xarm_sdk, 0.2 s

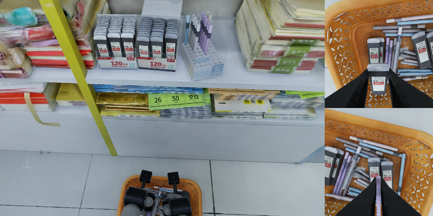R 475 -65 111, 29 6 -95, 18 -98 -1, 7. L 462 64 117, 16 -2 -99, -17 -99 -1, 32. Base. Camera 275 -24 1078, 56 3 -83, 5 -100 0
right.set_servo_cartesian([474.6, -64.7, 110.6, -179.6, -17.5, 10.5])
right.set_gripper_position(66)
left.set_servo_cartesian([462.1, 64.0, 117.1, -179.5, -9.4, -9.9])
left.set_gripper_position(301)
base.move(0.0, 0.0, 0.0)

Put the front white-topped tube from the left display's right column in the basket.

right.set_servo_cartesian([477.4, -65.4, 102.3, -179.6, -18.3, 10.4])
right.set_gripper_position(19)
left.set_servo_cartesian([465.6, 63.1, 110.9, -179.6, -10.2, -9.8])
left.set_gripper_position(246)
